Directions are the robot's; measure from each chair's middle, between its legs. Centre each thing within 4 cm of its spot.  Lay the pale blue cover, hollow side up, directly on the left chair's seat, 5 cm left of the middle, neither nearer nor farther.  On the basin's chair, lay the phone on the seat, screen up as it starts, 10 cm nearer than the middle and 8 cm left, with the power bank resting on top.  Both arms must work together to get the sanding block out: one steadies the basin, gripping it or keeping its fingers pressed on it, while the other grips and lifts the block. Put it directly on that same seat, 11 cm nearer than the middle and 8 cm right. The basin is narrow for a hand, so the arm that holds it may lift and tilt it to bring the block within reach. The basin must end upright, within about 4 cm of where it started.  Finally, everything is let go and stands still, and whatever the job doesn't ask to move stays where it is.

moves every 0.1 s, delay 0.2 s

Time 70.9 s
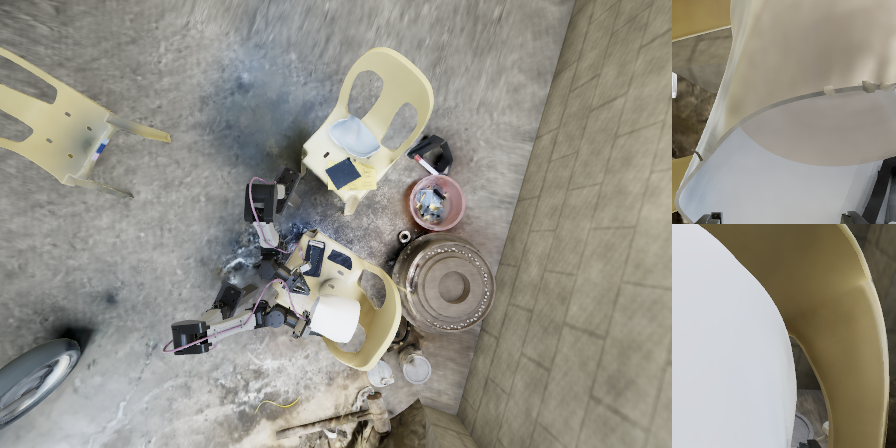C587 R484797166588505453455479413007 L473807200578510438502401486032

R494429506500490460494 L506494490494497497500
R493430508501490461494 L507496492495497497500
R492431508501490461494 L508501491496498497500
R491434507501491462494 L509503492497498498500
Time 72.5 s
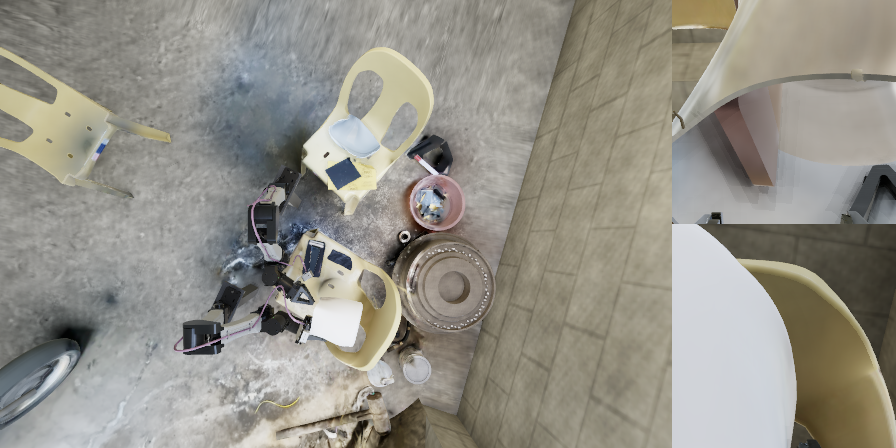C587 R488791164592486463461484409007 L478804192582495444497400504032

R481444499502500472494 L499503498
R481444498502501472494 L499502499
R481443497502501472494
R481443498502501472494
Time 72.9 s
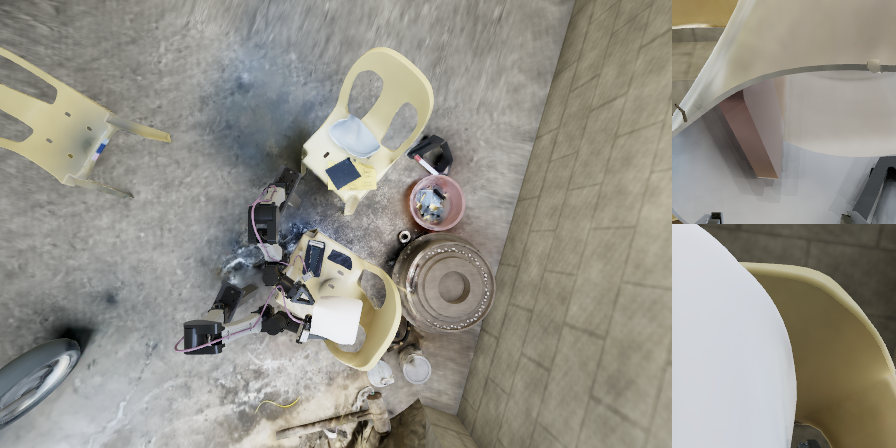C587 R488791165593485465463485408007 L477805191582495443496400503032

R481443498501501472494
R481443498501501472494
R481443498501501472494 L508507491502501503500
R481444499501500472494 L515513483503502506500
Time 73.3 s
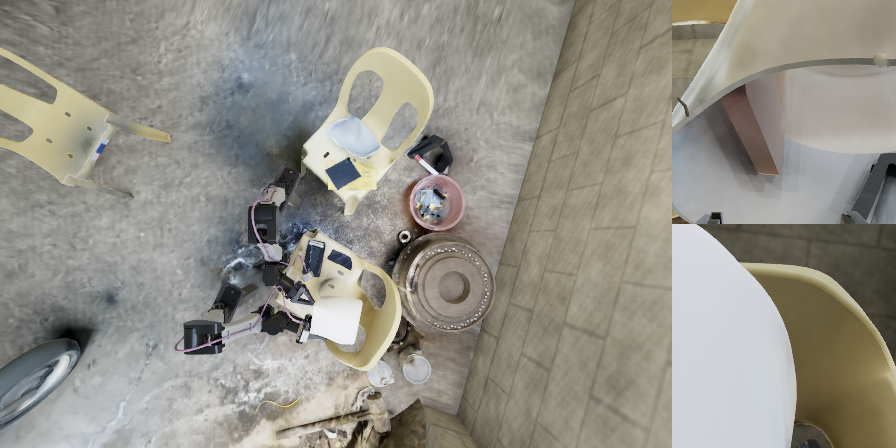C587 R488791165593485465463486408007 L477805191582495442496400503032

R481443499501500472494 L514512483502502506500
R481444499501500472494 L514509485501502505500
R481443499501500472494 L511507488501502504500
R481443499501500472494 L514503488500501503500
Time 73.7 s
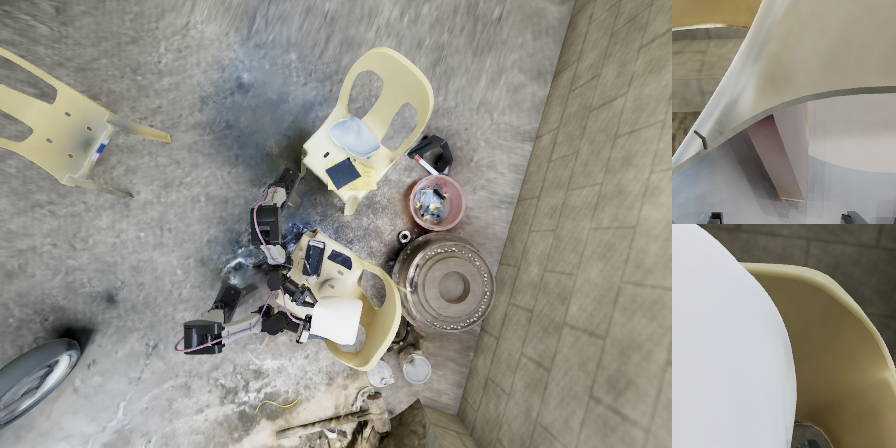C587 R488791165593485465463486408007 L482807188581500442500400500032

R481444499501500472494 L516501490
R481444499501500472494 L511499492
R481443499500500472494 L509499493
R481444500500500472494 L510499495
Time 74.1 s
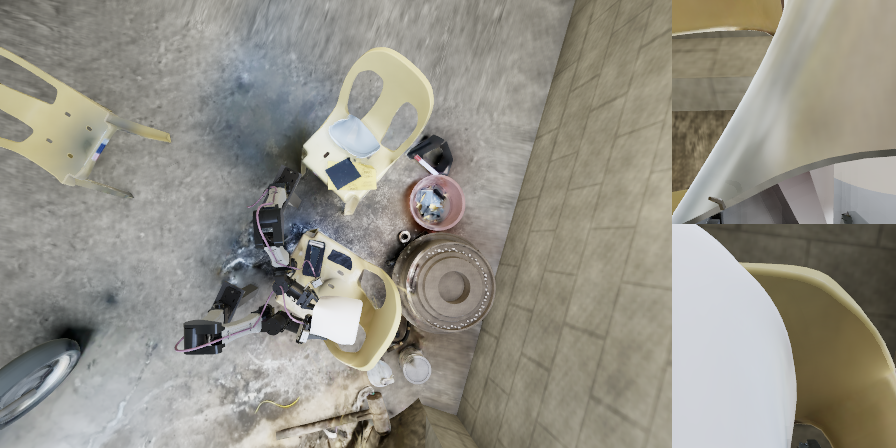C587 R488791165593485465463486408007 L486809185581502441502400498032

R481444500500500472494 L512499496
R481444500500500472494 L512500498
R481444500500500472494 L512499498
R482444501500500472494 L514499499
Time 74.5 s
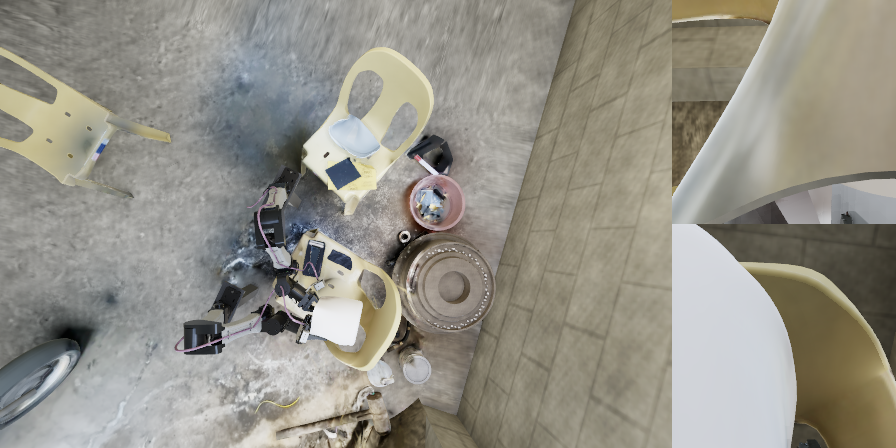C587 R488791164592486464462486408007 L487809182579502439502400499032

R482444501500499472494 L516498500499497501500
R482444501500500472494 L515500502499497501500
R482444501500499472494 L513501503500496501500
R482444501500499472494 L513501504500496501500
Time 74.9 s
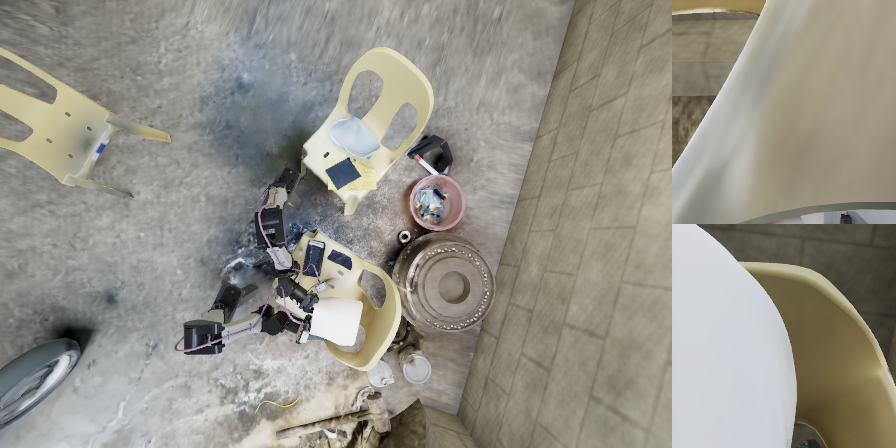C587 R488791164592486464462486409007 L488808180578502438502400499032

R482444500500499472494 L513501505500495501500
R482443502500499472494 L513502505500495501500
R482444502500499472494 L513502506500495501500
R482444502500499472494 L512502506500495501500
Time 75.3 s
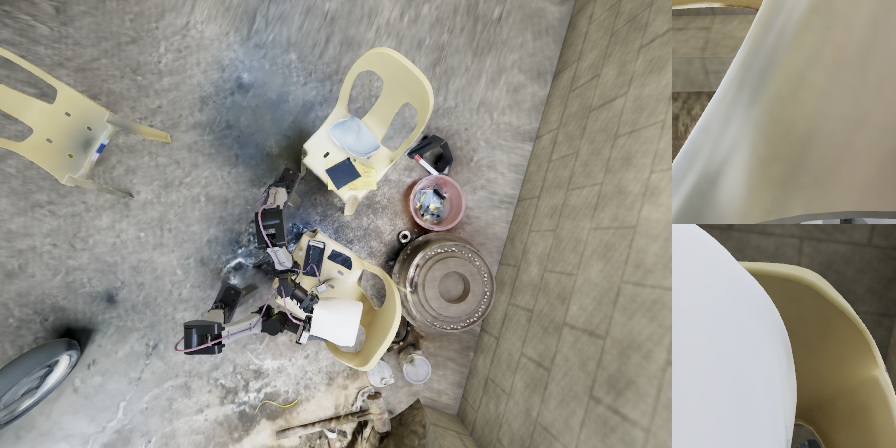C587 R488791164592486463461486409007 L489808180577502437502400499032

R482444501500499473494 L511502506500495501500
R482444501500499473494 L511503506501495500500
R482445501500499473494 L511503507501495500500
R482445502500499473494 L511503507501495500500
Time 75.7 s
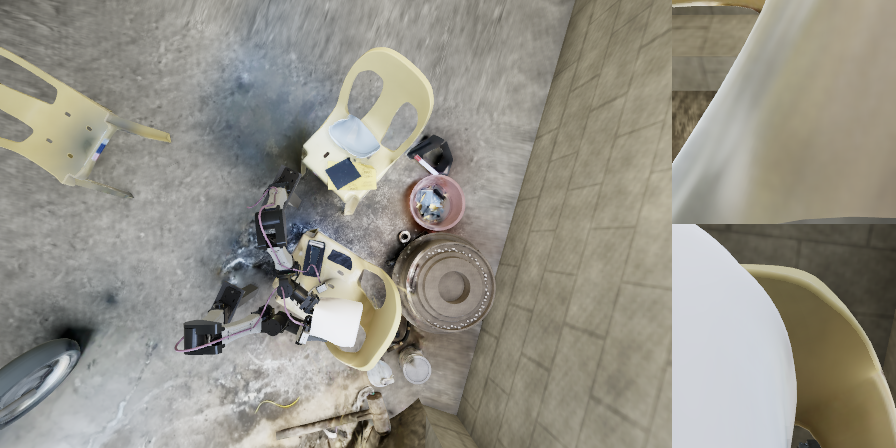C587 R488790163592485463461486409007 L489807180578502437503400501032

R482445502500499473494 L511503507501495500468
R482445502500499473494 L511503507501495500468
R482445501500499473494 L507501506501496500487
R482445501500500473494 L506502505501497500488
